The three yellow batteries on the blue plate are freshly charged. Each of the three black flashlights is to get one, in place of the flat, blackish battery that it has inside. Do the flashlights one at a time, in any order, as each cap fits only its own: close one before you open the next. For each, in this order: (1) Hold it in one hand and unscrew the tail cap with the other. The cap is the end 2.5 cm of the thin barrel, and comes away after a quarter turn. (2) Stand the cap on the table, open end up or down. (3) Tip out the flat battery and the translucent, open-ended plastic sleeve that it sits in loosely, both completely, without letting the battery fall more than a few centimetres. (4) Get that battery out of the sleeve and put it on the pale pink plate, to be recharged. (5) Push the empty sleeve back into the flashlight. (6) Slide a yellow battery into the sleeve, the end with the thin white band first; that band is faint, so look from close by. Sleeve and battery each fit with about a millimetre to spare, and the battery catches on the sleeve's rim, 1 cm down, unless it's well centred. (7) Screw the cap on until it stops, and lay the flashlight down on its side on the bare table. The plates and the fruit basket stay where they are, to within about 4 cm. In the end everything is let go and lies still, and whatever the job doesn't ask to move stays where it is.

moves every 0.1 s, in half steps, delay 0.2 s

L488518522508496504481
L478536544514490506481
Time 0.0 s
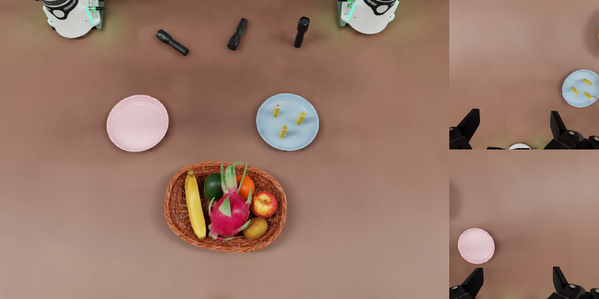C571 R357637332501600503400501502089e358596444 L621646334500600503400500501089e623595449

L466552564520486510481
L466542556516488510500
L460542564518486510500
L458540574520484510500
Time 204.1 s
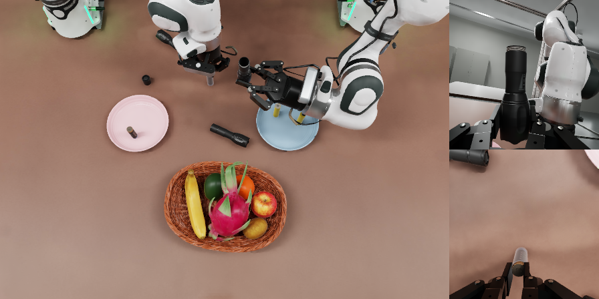C571 R483747401500600500403500524018e394609432 L505695368406476525529483594038e613615411

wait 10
R502478500
R502456500
R502436500
R498422500
R498416500
R498418502
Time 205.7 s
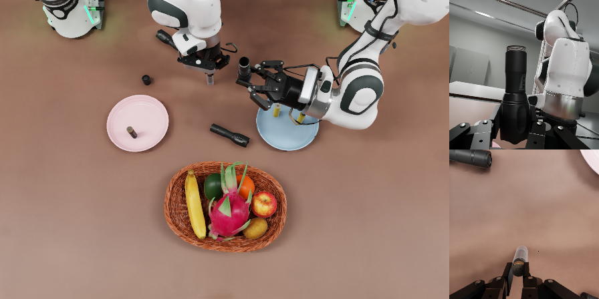C571 R483744402500600499403500524018e393607434 L506695368406476525529483594038e613614411

R500420504
R502422504506498498490
R482440484508506498490
R462458464508516498490
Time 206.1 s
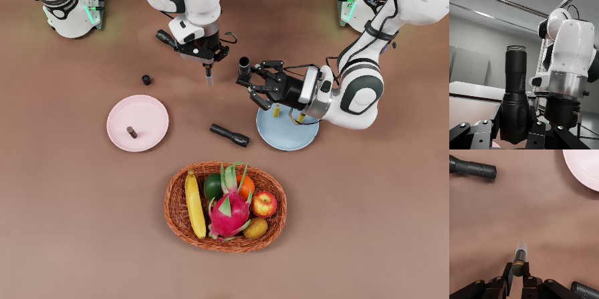C571 R482732401499600497403500525018e388603440 L506695368406476525529483594038e613614411

R448474450508522498490
R436492442508526496490
R430504444506528496490
R428510444506528496490
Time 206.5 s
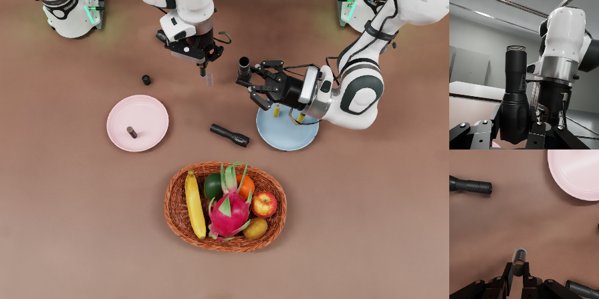C571 R477726395499600497405500533018e384601442 L506695368406476525529483594038e613614411

R446506460504522496490
R450506460504524494490
R450506456504528494490
R444508448504532494490
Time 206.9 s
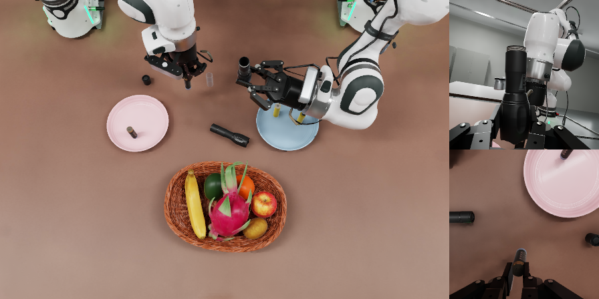C571 R466728386497600499410498544018e381600442 L506695368406476525529483594038e613614411

R454506458502526494490
R452506456502528492490
R450506454502530492490
R442508448502532492490
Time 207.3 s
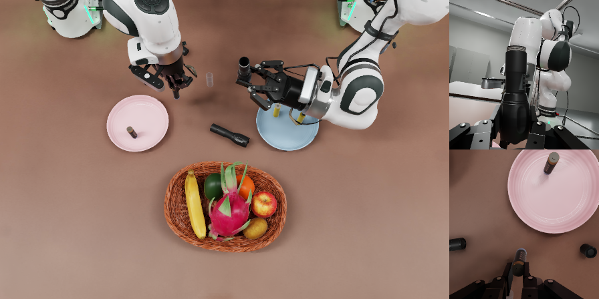C571 R457730378497600499416498555018e379600441 L506695368406476525529483594038e613614411

R452506456502526494490
R452506454502528494490
R452508452502530494490
R446510446502532494490
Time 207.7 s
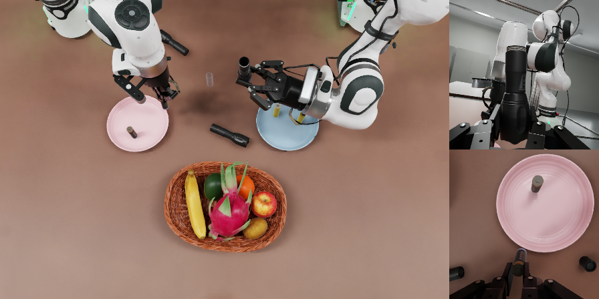C571 R448732370497600499424499565018e378600439 L506695368406476525529483594038e613614411

R456510454502526492490
R456518452502526492490
R458524452502528492490
R460528454504528494490
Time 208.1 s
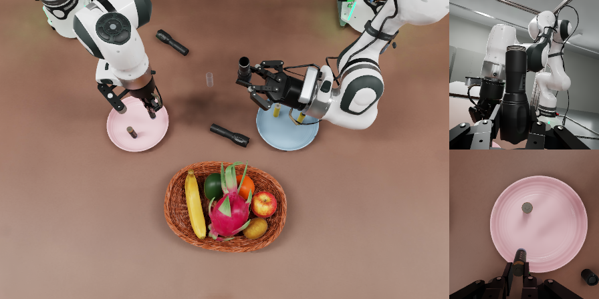C571 R439733363497600499434499575018e376600438 L506695368406476525529483594038e613614411

R470540458504522494490
R482548466504514494490
R494552472504510494490
R504544480504506494490
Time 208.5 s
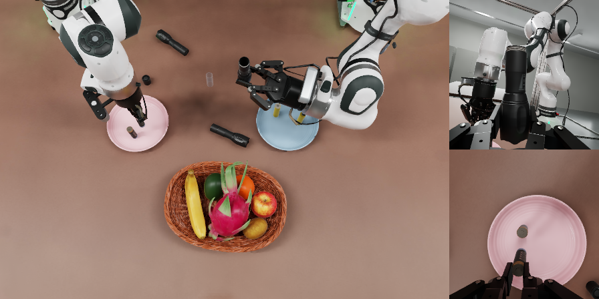C571 R431735357497600498442500582018e375600436 L506695368406476525529483594038e613614411

R508540484504504494490
R512536486502504494490
R512534486502502494490
R510532486
